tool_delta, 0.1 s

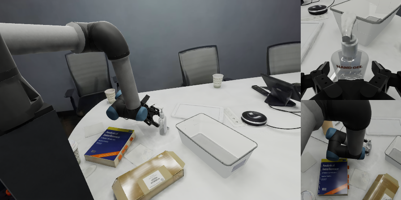R 1 564 810, 79 54 -29, -35 0 -94, 85. Camera 645, -5 46 89, 99 11 0

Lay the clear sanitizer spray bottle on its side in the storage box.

R501499503500500500501
